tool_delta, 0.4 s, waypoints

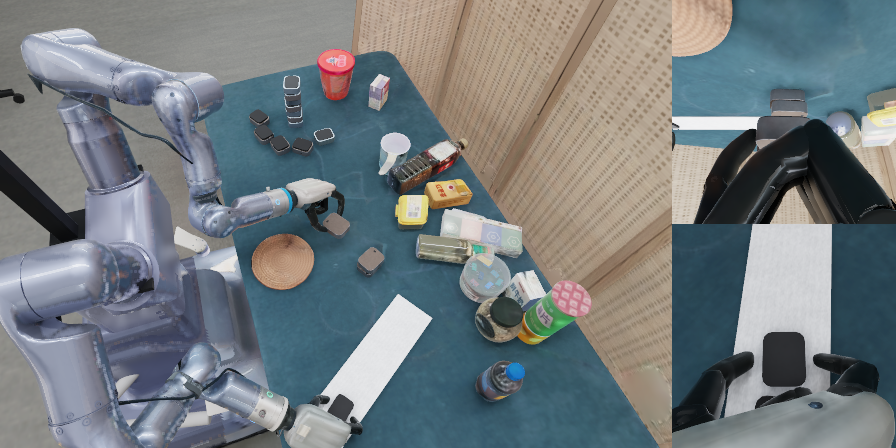R 6 883 108, 33 81 49, 82 0 -57, 52, tips 8 90 125, -2 133 145, -13 80 91, -31 83 85, -46 81 73. L -11 804 510, 54 73 -42, 62 0 79, 46, tips 13 92 120, 31 131 139, 33 73 86, 42 80 64, 58 79 56. Camera 907, 0 85 53, 100 0 0

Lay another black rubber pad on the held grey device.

R494499507501499500507t500500500i500500500 L500500500500500500480t500499501i500501500
